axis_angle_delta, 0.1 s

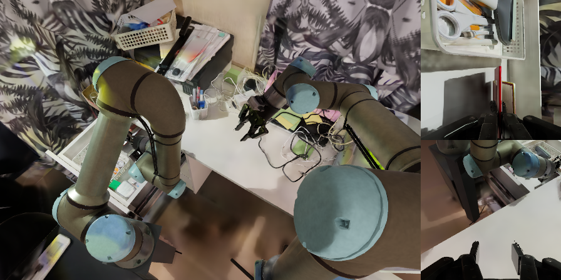R 445 3 157, -35 46 -82, 80 60 0, 46. L 434 541 -81, 27 83 -49, 21 45 87, 5. Camera -10 20 873, 49 11 -87, 22 -98 0

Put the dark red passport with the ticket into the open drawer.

right position: 0.0 0.0 0.0; rotation: -0.21 -0.97 0.08 0.1; gripper: 4.6
left position: -0.1 -0.2 -0.5; rotation: -0.88 0.47 0.00 1.0; gripper: 0.0
